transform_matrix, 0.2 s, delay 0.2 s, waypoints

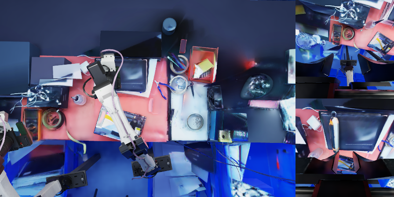R 457 -117 166, 42 -9 -90, -16 -99 2, 48. L 280 275 306, 47 1 -88, 2 -100 0, 87. Camera 269 -254 1273, 7 -1 -100, -18 -98 0
right matrix: 0.893 -0.160 0.420 0.457 -0.134 -0.987 -0.091 -0.117 0.429 0.025 -0.903 0.166; gripper: 0.048
left matrix: 0.881 0.018 0.472 0.280 0.017 -1.000 0.006 0.275 0.472 0.003 -0.881 0.306; gripper: 0.087

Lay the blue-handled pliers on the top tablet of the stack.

right matrix: 0.931 0.074 0.356 0.412 0.078 -0.997 0.004 -0.238 0.355 0.024 -0.934 0.152; gripper: 0.046
left matrix: 0.881 0.018 0.473 0.279 0.017 -1.000 0.006 0.275 0.473 0.003 -0.881 0.306
